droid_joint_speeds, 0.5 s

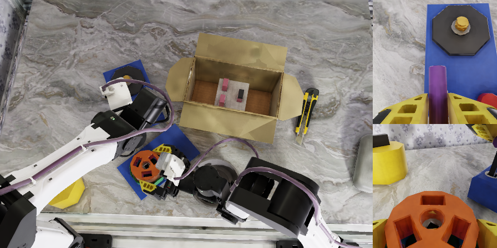R joints 61 124 34 79 -8 -2, 200 116 58, 34 92 -17, 94 -34 0, 78. L joints -38 89 58 -36 -36 -54, 329 185 116, 59 29 -75, 44 -90 -1, 15. Camera -3 -5 935, 35 3 -94, 4 -100 -2

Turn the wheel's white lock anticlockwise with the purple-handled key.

[-0.02, -0.26, -0.17, -0.13, -0.02, -0.01, 0.00, 0.00, 0.02, -0.06, 0.04, -0.01, 0.00, 1.00]
